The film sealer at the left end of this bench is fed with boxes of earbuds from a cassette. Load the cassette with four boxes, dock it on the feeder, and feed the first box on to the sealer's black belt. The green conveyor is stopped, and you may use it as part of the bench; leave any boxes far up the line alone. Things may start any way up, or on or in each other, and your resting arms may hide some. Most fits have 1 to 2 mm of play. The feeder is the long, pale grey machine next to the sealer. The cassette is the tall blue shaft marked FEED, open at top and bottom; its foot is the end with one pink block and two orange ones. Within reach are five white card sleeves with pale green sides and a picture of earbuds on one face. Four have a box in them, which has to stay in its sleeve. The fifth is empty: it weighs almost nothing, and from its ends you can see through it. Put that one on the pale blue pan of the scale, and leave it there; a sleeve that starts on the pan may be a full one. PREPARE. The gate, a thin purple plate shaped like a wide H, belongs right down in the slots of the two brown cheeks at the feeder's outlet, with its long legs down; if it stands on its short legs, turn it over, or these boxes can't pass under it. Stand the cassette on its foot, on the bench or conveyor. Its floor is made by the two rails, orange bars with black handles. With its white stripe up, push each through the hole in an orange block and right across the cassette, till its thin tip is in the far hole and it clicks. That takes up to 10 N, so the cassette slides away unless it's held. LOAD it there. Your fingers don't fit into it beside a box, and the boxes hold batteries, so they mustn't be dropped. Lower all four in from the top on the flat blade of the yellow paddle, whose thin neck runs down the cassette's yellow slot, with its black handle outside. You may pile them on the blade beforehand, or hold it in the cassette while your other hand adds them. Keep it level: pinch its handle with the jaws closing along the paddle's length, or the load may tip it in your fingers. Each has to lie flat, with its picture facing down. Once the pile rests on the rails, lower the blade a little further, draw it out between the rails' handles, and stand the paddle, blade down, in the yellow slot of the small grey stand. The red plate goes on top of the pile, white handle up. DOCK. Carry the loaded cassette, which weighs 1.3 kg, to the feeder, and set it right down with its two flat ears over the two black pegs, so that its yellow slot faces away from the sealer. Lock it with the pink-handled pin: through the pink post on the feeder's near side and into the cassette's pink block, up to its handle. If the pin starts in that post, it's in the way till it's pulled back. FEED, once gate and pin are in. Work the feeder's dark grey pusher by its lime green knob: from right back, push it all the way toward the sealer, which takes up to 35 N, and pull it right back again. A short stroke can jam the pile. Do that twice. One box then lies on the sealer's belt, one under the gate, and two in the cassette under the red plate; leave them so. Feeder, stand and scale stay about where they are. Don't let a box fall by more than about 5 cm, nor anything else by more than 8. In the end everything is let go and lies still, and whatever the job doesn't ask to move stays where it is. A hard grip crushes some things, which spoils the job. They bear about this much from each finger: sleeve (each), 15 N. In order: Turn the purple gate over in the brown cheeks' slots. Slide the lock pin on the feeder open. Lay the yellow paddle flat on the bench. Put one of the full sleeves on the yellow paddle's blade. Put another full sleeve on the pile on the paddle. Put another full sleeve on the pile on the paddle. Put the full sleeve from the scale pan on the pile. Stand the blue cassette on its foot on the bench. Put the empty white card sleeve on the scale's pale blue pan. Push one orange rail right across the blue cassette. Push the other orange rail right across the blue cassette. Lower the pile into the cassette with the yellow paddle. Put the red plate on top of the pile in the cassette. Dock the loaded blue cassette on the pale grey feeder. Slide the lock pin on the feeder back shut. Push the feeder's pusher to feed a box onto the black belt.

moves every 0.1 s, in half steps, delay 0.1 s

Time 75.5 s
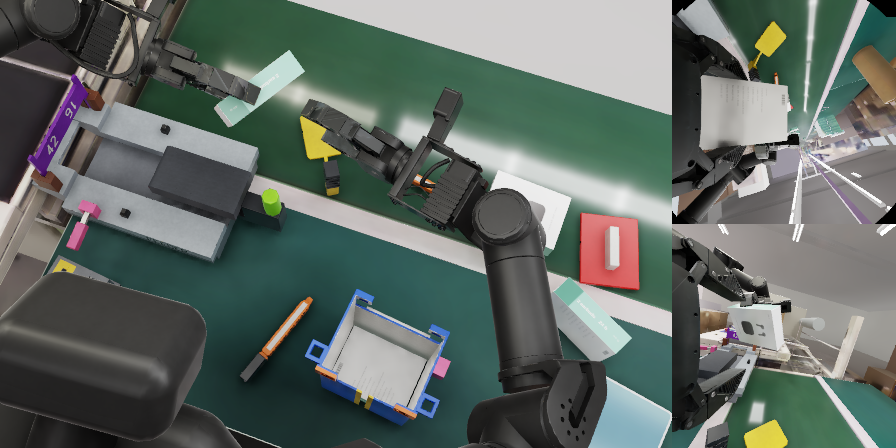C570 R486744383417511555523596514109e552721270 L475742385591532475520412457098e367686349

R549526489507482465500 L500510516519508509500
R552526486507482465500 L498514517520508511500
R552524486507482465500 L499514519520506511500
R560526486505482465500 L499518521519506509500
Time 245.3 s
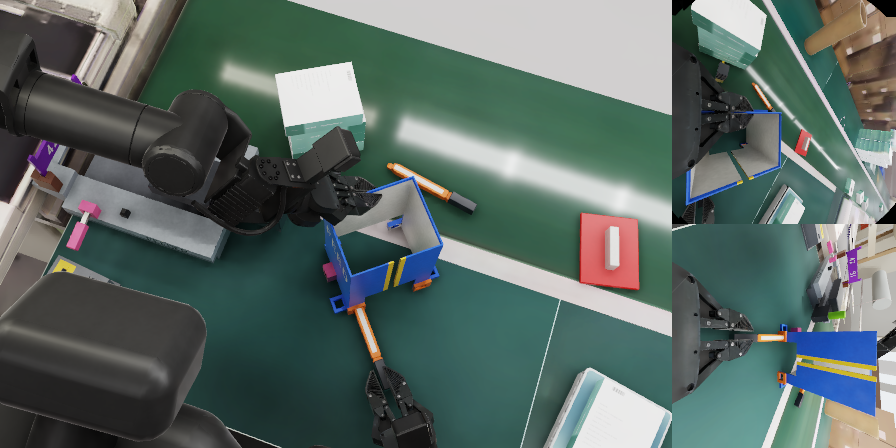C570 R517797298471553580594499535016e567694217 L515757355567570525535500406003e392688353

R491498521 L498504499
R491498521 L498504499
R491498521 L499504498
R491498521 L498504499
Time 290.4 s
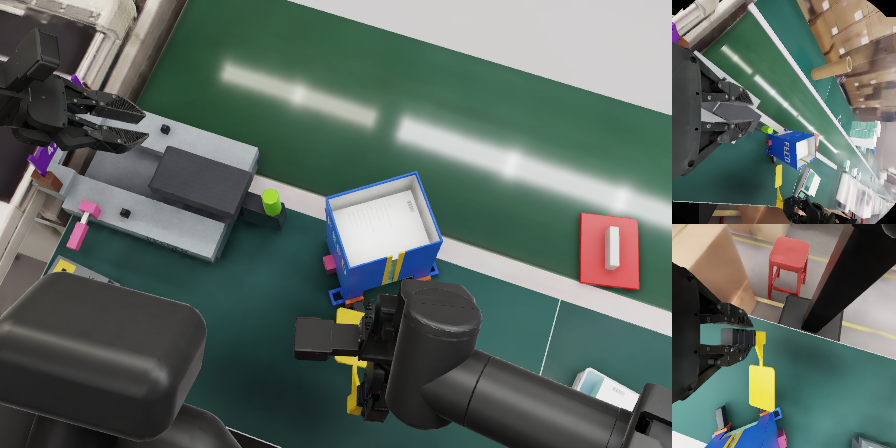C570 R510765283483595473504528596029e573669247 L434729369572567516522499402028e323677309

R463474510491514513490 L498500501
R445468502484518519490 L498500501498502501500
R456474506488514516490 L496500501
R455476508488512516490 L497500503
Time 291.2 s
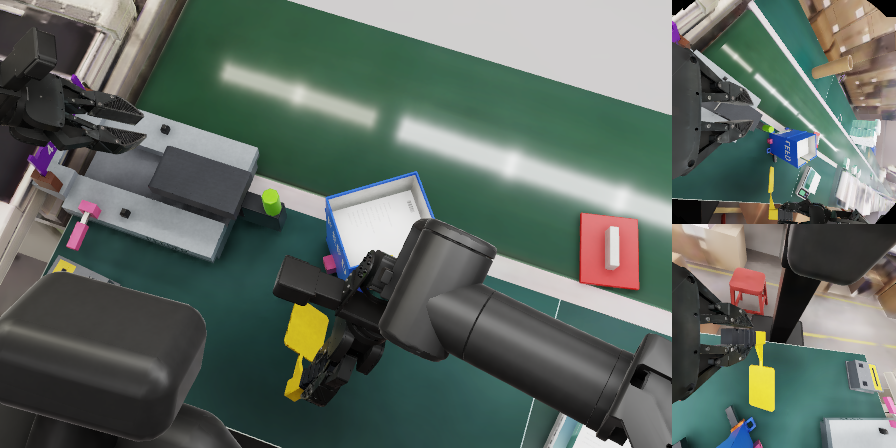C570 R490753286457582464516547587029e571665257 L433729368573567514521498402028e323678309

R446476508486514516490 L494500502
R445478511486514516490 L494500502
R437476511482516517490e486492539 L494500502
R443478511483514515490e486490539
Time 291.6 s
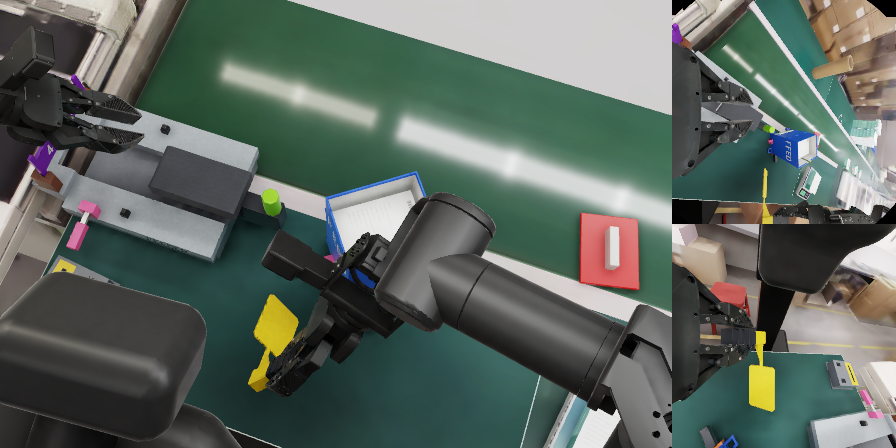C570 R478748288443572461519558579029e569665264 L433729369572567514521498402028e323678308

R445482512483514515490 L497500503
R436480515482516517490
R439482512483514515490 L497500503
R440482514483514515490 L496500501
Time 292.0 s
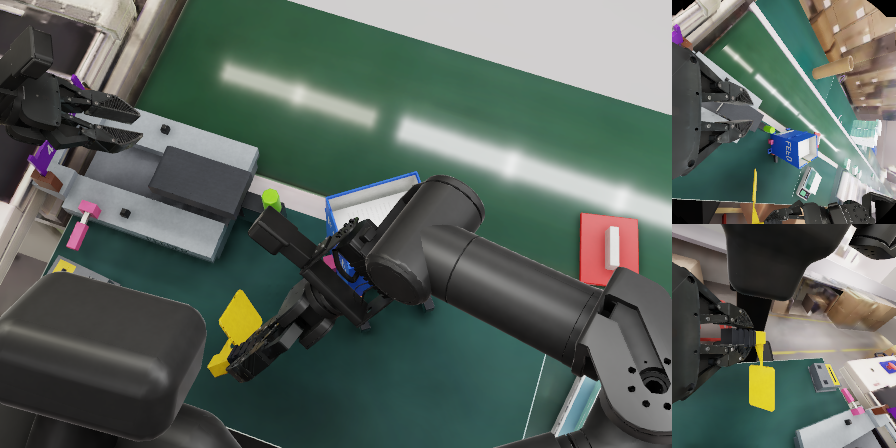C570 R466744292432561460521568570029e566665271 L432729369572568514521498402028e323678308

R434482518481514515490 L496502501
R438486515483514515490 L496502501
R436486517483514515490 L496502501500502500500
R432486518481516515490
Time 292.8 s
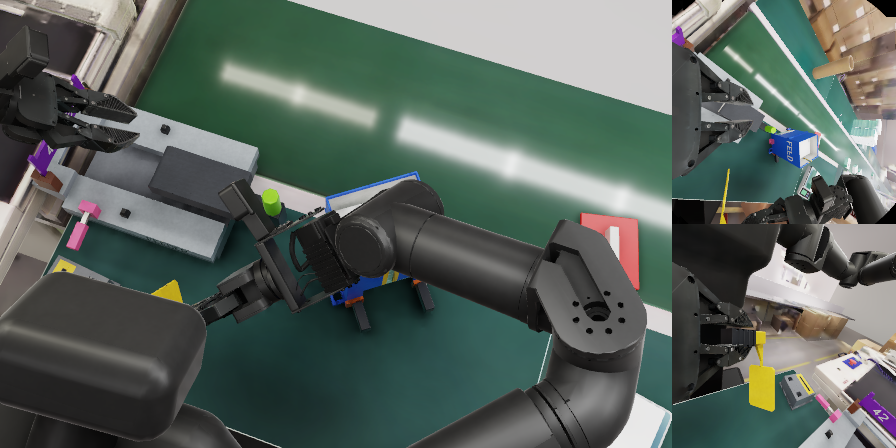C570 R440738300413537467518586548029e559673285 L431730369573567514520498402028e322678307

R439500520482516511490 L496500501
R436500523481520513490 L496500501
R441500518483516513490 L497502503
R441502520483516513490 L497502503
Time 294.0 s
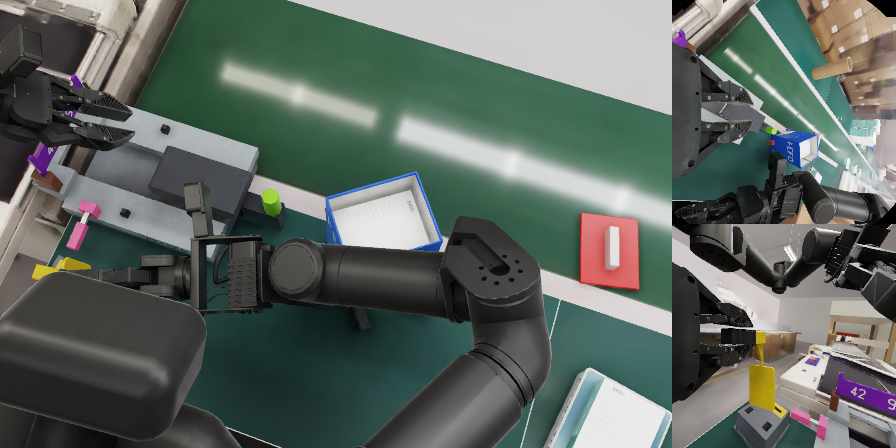C570 R406741318400507498506599513029e545698296 L429730370573567514520499402028e322678306

R462514514488516509490
R466512519489516507490 L498500499
R471512514489514507490
R476508511491512506490
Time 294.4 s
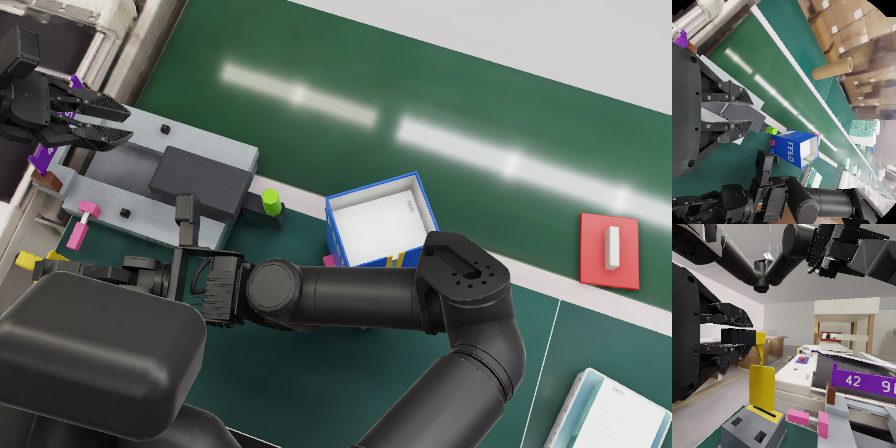C570 R398744322400502510502600505029e540707297 L429730370573567514520499402028e321678305

R482506509493510506490 L500500500
R485504506495506505490
R492508502 L499498502
R498510499 L499494502
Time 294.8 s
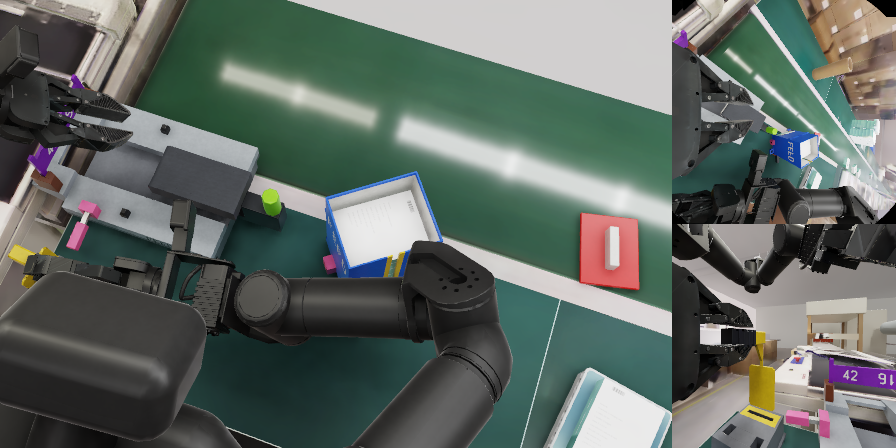C570 R395746324401499515500600502029e537711296 L429730370573567514520499402028e321678305

R499512496 L500492506502502499500
R498514494 L500492506
R499512496 L500492506
R501508496 L501494504
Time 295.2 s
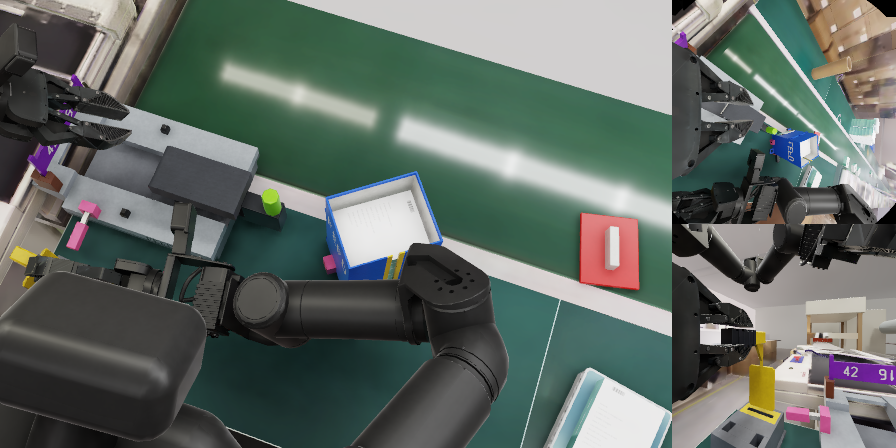C570 R395748324401499516499600501029e536713296 L428729370573566514519499402028e321678305

R501502496 L501496504
R499500496
hold
hold
hold
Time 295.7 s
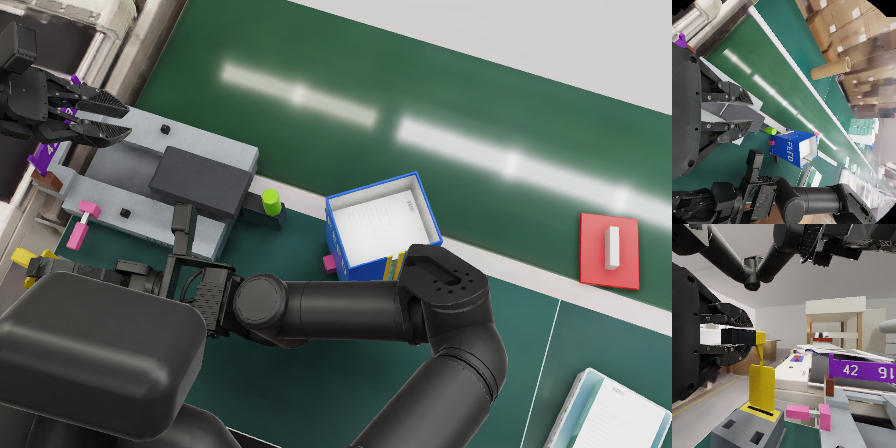C570 R395749324401499516499600501029e536713296 L429728370574566514519499402028e321678305

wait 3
R495500497498498501490
R489500497499496502490
R487502499499496502490
R488504503
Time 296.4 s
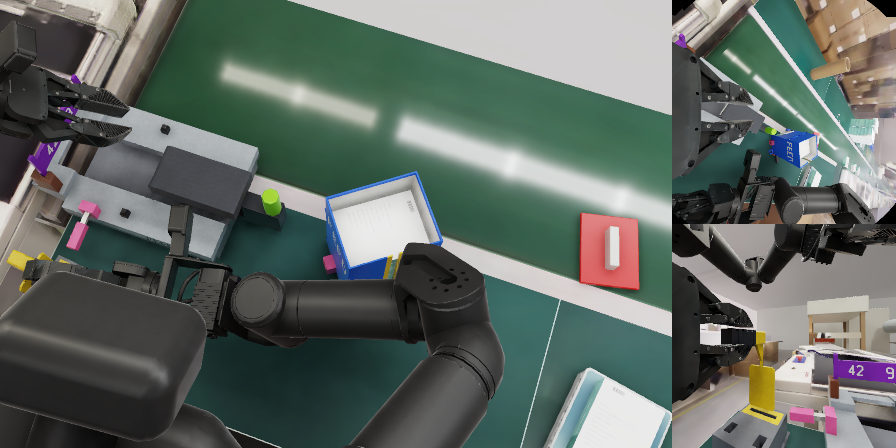C570 R393749323401498514498600500029e535713296 L429728371574566514519499402028e321678305

R494508502
R498510501
R500510500
R500510500
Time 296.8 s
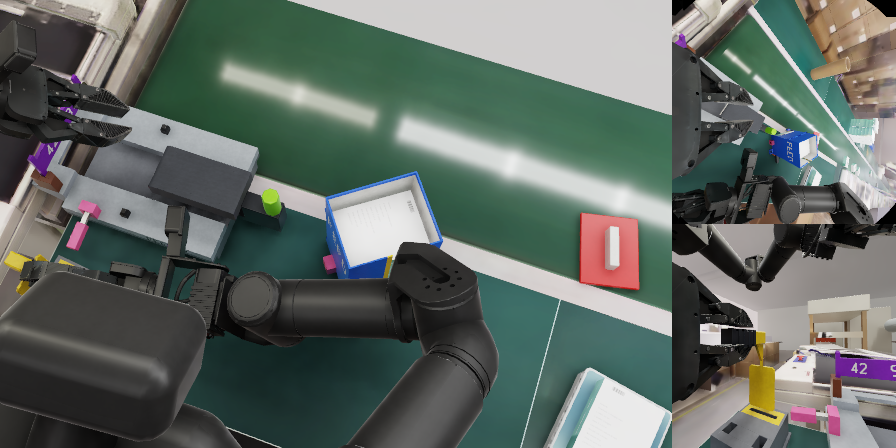C570 R392750322401497514497600499029e533714297 L429728371574566514519499402028e321678305

R501510502
R501514502
R500516500e499516490
R500512500e501516489
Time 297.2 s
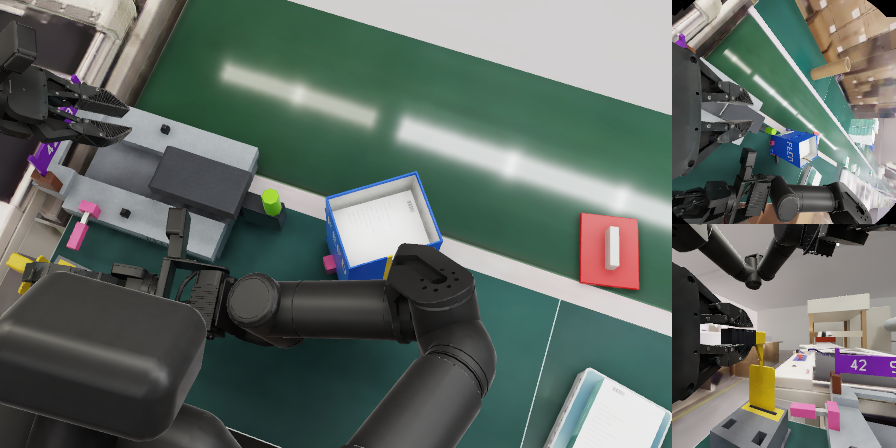C570 R392752322401497514497600500029e532715296 L429728371574566514519499402028e321678305

R503516503
R505522503
R505524503
R500500500500500500490
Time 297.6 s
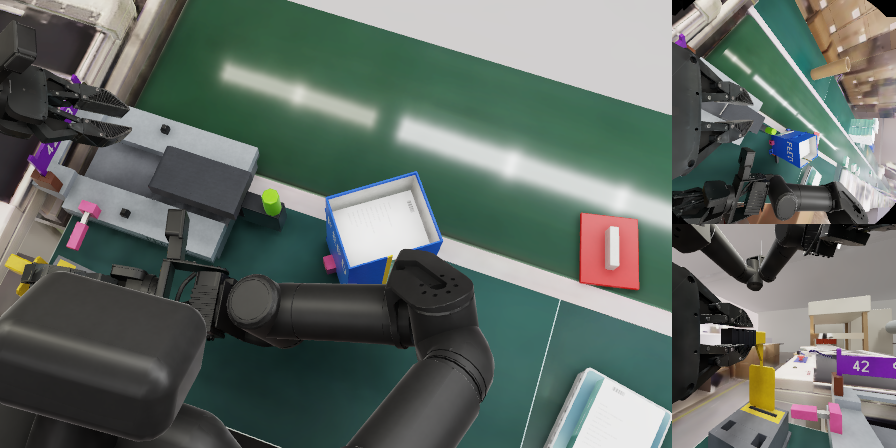C570 R392752322401495513495600500029e532717295 L429728371574566514519499402028e321678305

hold
hold
R502502501
R502502501
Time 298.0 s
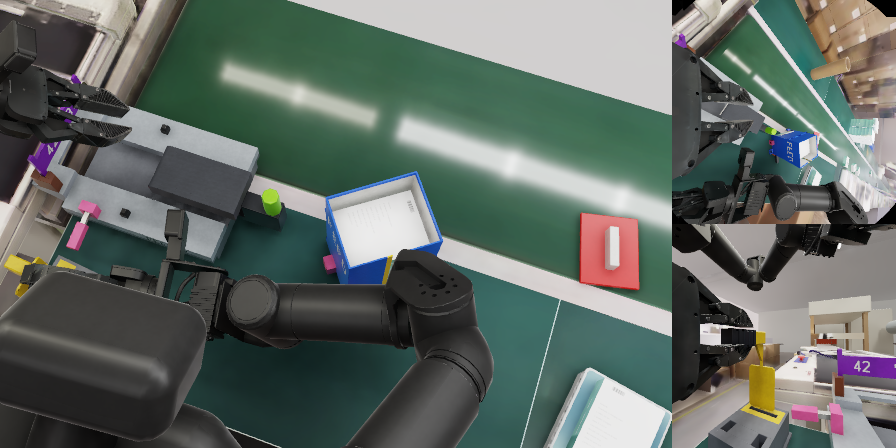C570 R391752322401495513495600500029e532717295 L429728371574566514519499402028e321678305

R501492502
R501482502
R501484504
R501490504
R501496504
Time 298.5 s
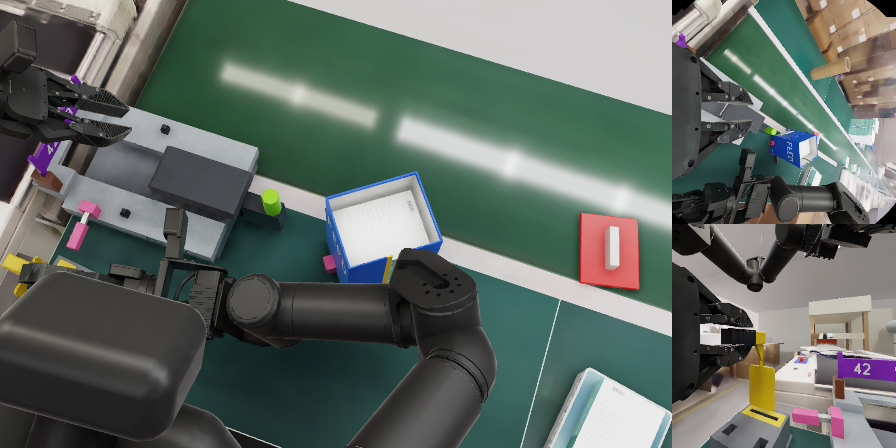C570 R391750322401496513496600499029e533716295 L429728371574566514519499402028e321678305

R501498502
hold
R501498502
R501498502
hold
R504500507499502498490
R507502511501502496490
R507504511500502494490
R502506501
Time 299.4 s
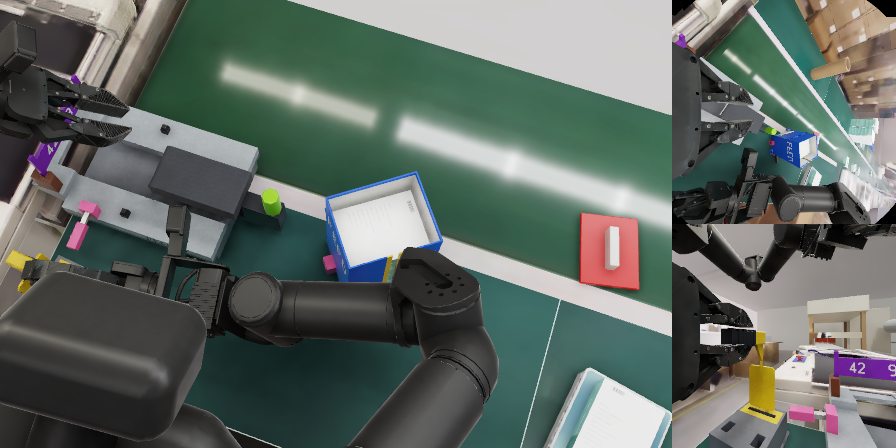C570 R392751323401498514498600500029e533716295 L429728371574566514519499402028e321678305

R498508494
R496510493
R496514493
R497516497
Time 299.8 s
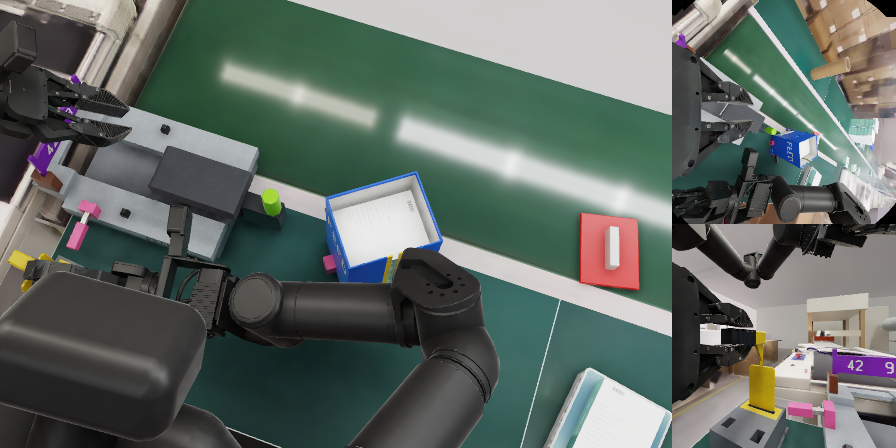C570 R392752323401499515499600500029e533716295 L429728371574566514519499402028e321678305

R499518496
R499522496e495518491
R500500500500500500490
R500500500500500500490
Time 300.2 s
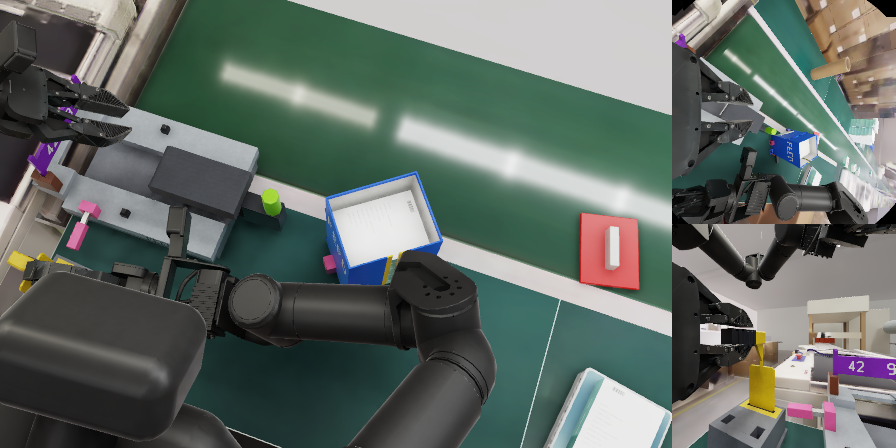C570 R392752323401497514497600501029e533717295 L429728371574566514519499402028e321678305

hold
hold
hold
R498492499
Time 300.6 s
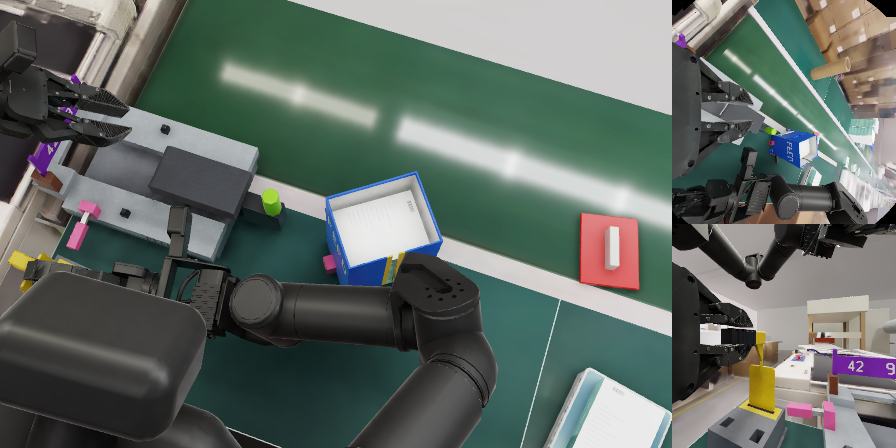C570 R392752324401497514497600501029e533718294 L429728371574566514519499402028e321678305

R498482499
R500484500
R501494502
hold
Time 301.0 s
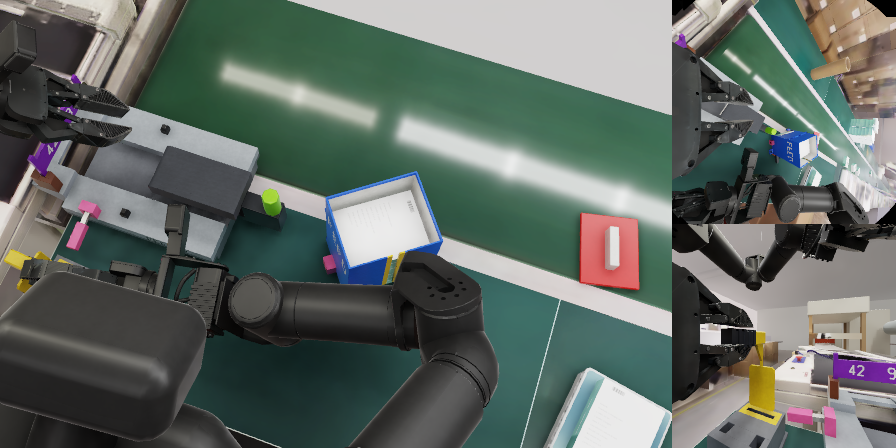C570 R392750323401497514497600501029e533717294 L429728371574566514519499402028e321678305

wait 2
R500502500498498499490
R501506502495496497490
R500510500
R499512496
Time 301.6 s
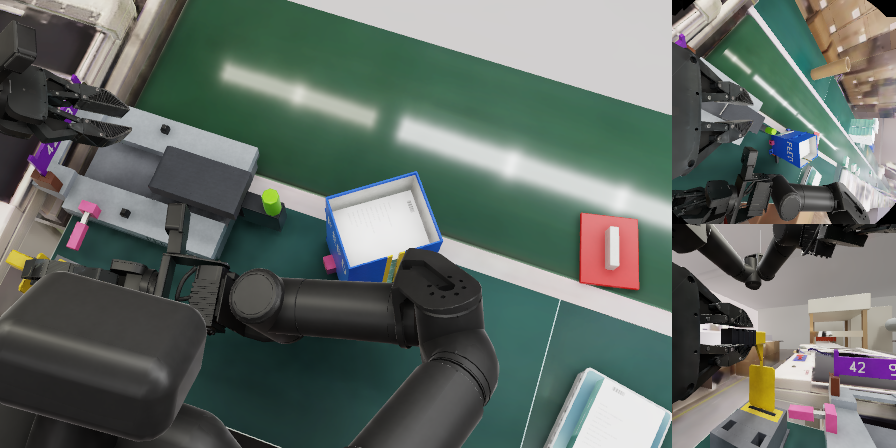C570 R392751324401498513498600499029e533716295 L429728370574566514519499402028e321678305

R498510492
R498512494
R499514496
R501512496
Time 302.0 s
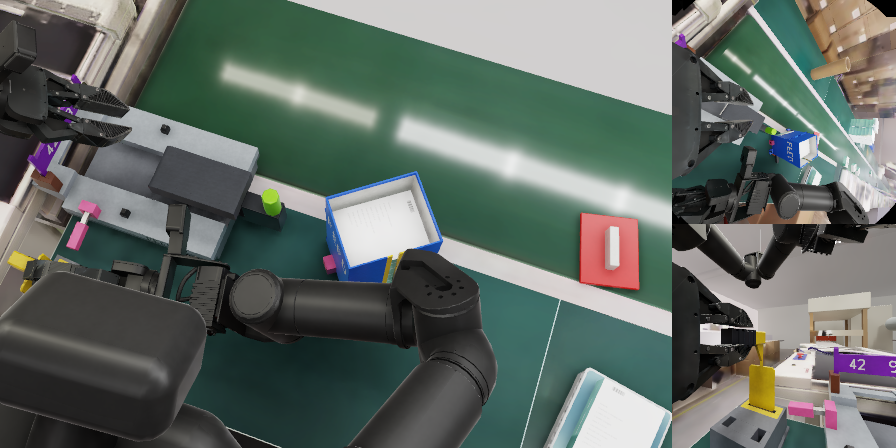C570 R392752323401498513498600500029e533717295 L429728371574566514519499402028e321678305

R500500500
R500500500500500500490
hold
hold
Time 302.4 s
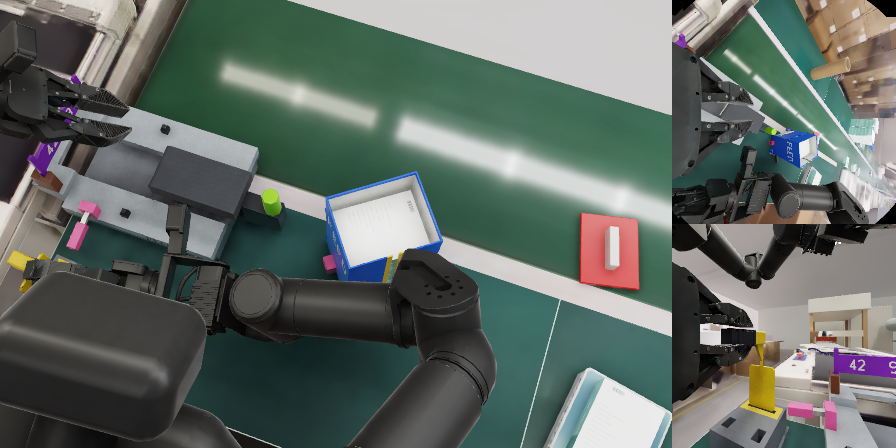C570 R392752324401498513498600500029e533717295 L429728371574566514519499402028e321678305

hold
R499492498
R499482498
R500484500
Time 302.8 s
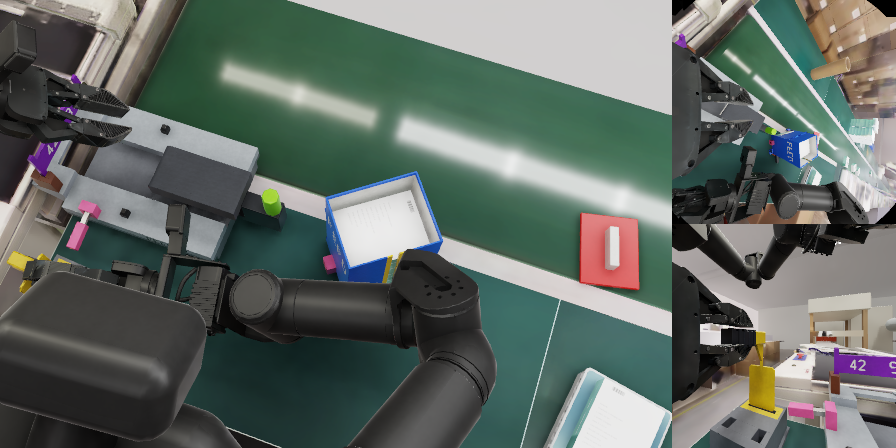C570 R392752323401498513498600500029e533717295 L429728371574566514519499402028e321678305

R501492504
R502498501
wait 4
R499502502499498498490
R499504504
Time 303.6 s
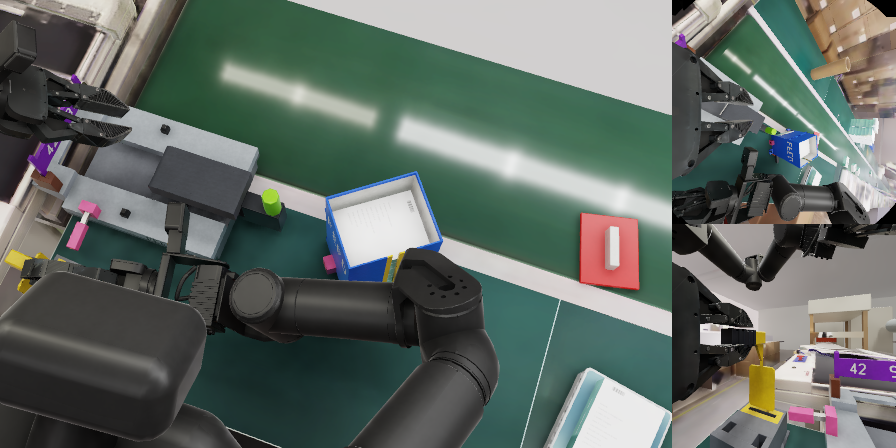C570 R392750323401498513498600500029e533716295 L429728371574566514519499402029e321678305

R499508502
R499512496
R498512492
R498514492
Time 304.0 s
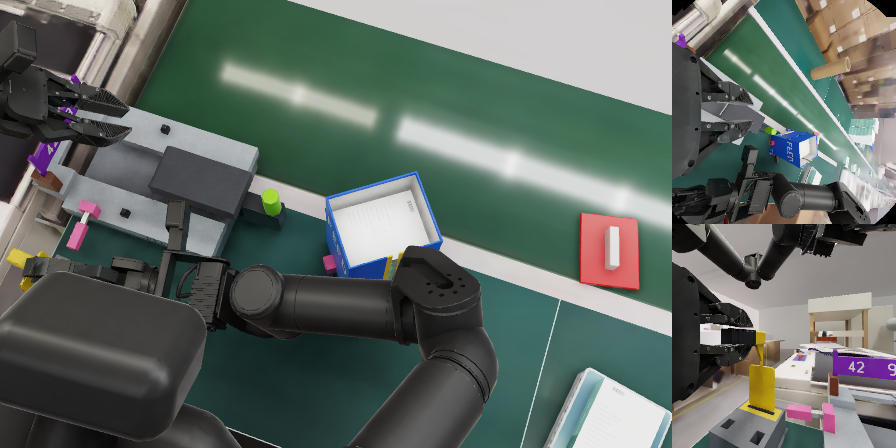C570 R392751324401498512498600500029e533716295 L429728371574566514519499402029e321678305

R497516495
R497518497
R499522496
R500500500500500500490
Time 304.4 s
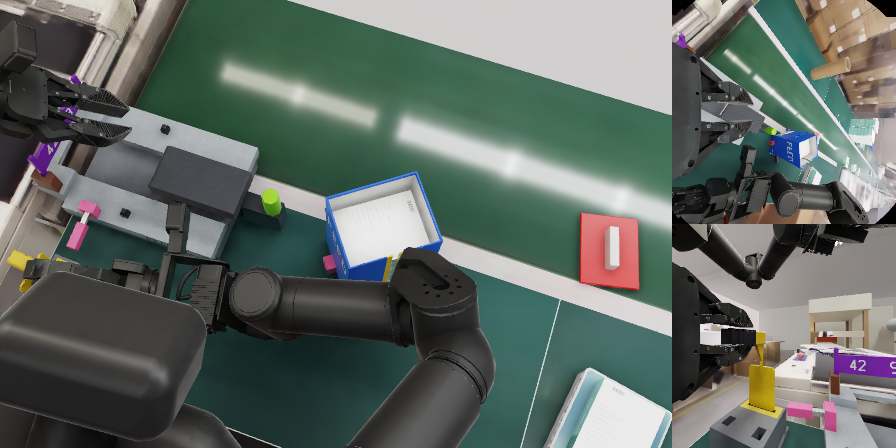C570 R392752324401497512497600500029e532717295 L429728371574566514519499402029e321678305

hold
hold
hold
hold
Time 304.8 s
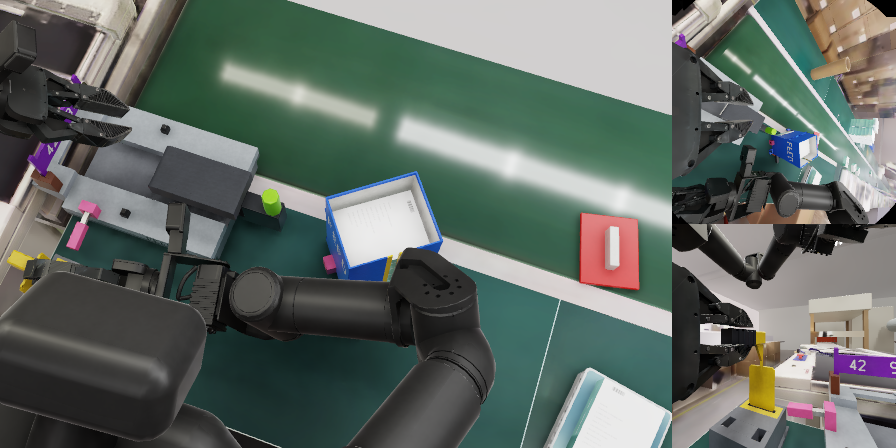C570 R392752324401497512497600500029e532717295 L429728371574566514519499402029e321678305

R500492500
R500482500
R500482500
R501492502
hold
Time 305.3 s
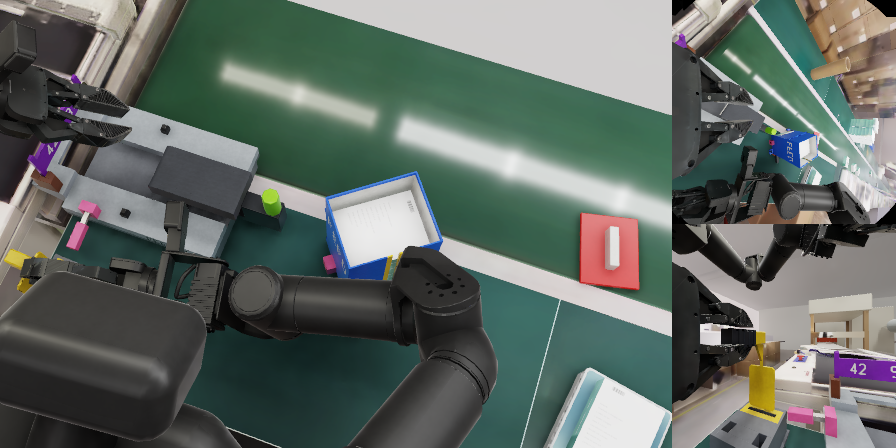C570 R392750324401498512498600500029e533716295 L429728371574566514519499402029e321678305

hold
R502502501500498500490
R503506503499496498490
R503504505
hold
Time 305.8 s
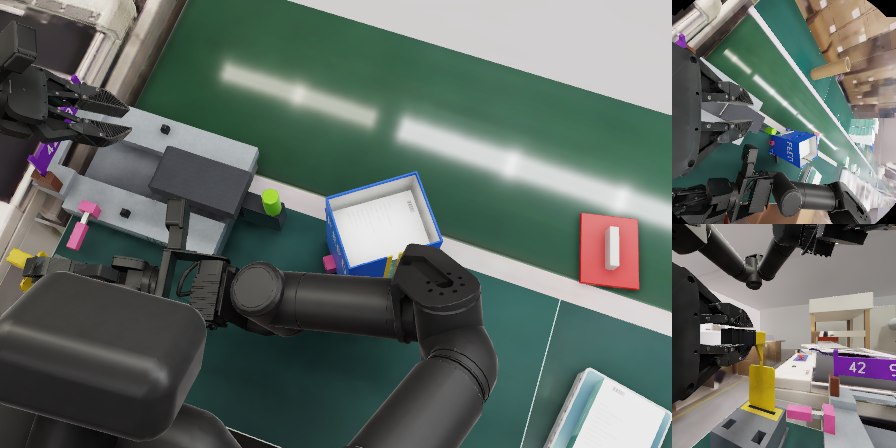C570 R392751324401498511498600500029e533716296 L429728371574566514519499402029e321678305

hold
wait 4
R499506496
R498512494498498501490
R498514494
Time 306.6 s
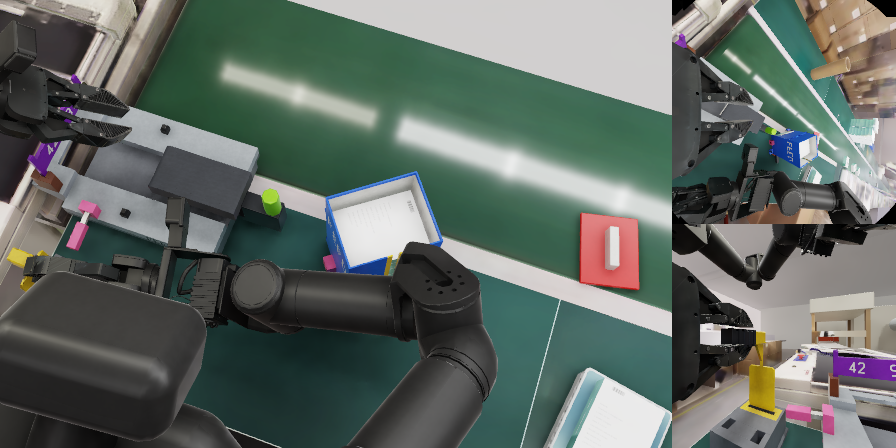C570 R392751324401498510498600499029e533715296 L429728371574566514519499402029e321678305

R497514497
R497514497
R499512496
R499512496
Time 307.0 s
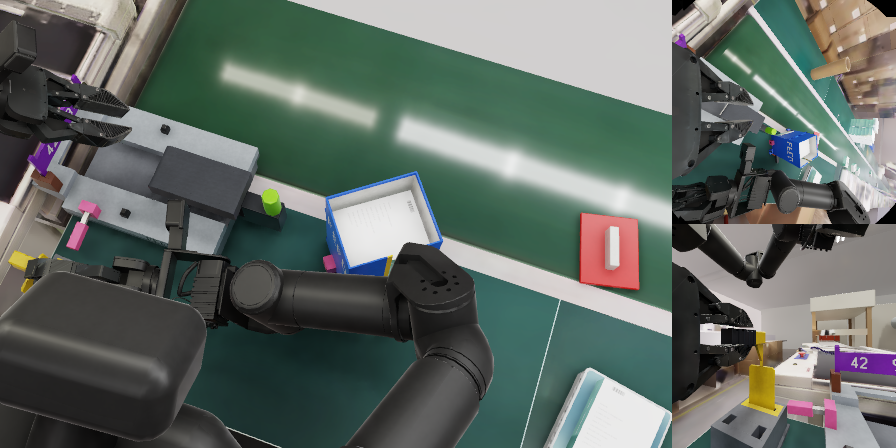C570 R392753324401498510498600499029e532716296 L429728371574566514519499402029e321678305

R499516496
R499514496
R501516496e497516490
R499516496e497518488
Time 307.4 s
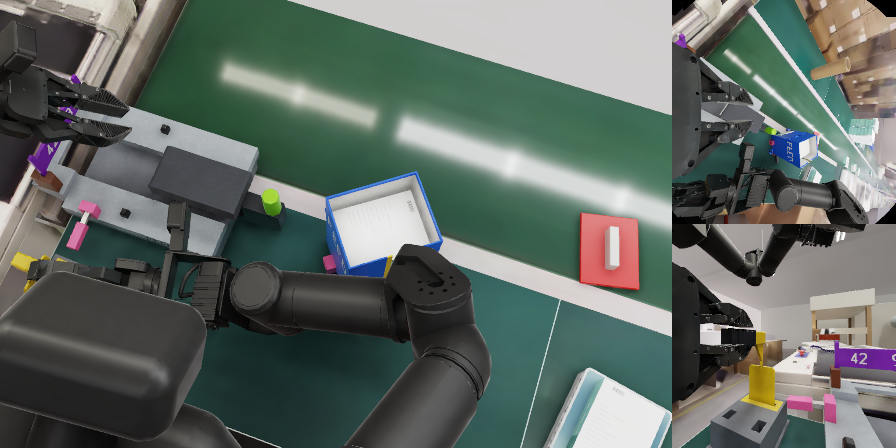C570 R392756324401498510498600499029e531717296 L429728371574566514519499402029e321678305

R499514496
R499514496
R499514496
R499514496
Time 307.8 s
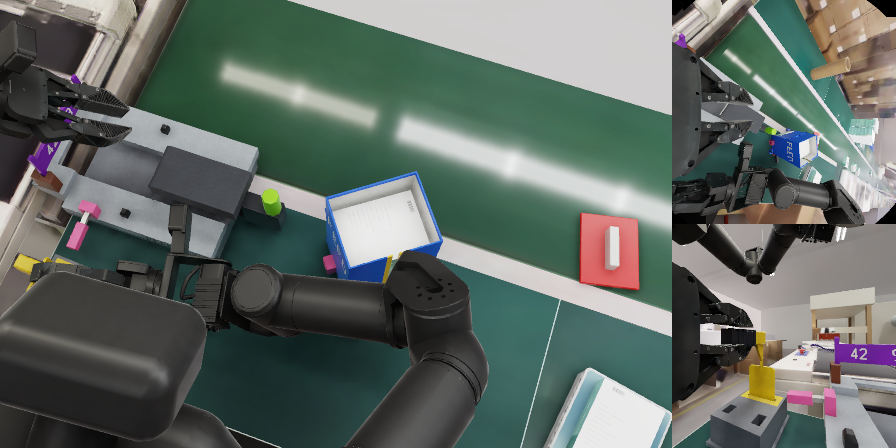C570 R392758324401498510498600499029e530719295 L429728371574566514519499402029e321678305

R499516496
R499516496
R499514496
R499512496
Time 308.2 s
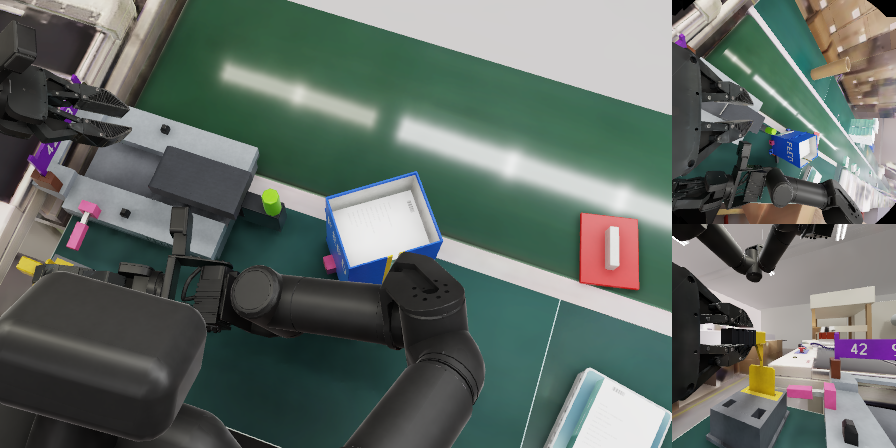C570 R392761324401498510498600499029e529720294 L429728371574566514519499402029e321678305

R499514496e497516488
R499512498e497516488
R501508502
R500506500
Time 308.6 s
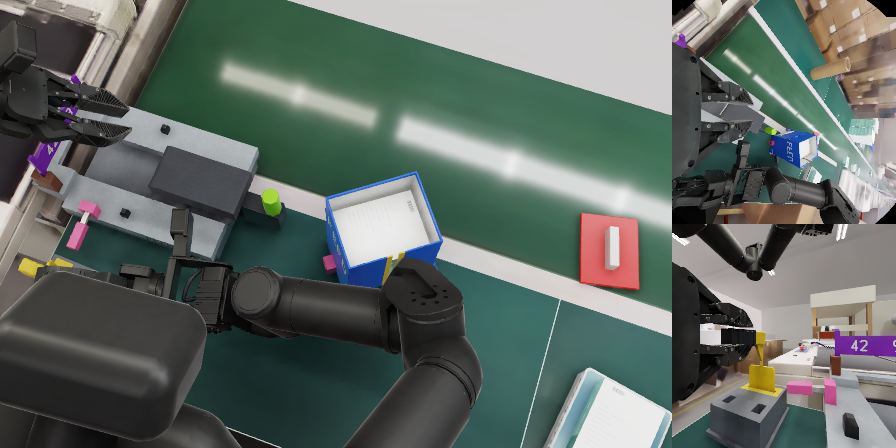C570 R392762324400498510498600499029e529722293 L429728371574566514519499402029e321678305

R500506500
R500500500
hold
hold
hold
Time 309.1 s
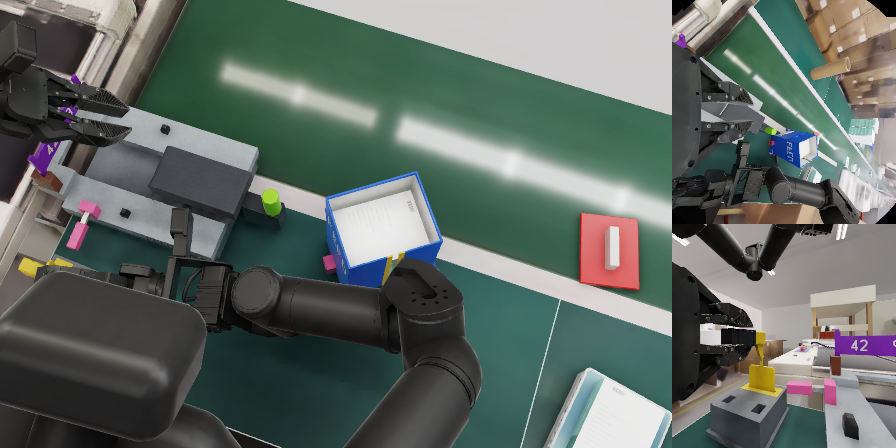C570 R392762324400498510498600499029e529722293 L429728371574566514519499402029e321678305

hold
R502502499500500500526
R503504497500500500526
R534504495500500500524
R562504492500500500511
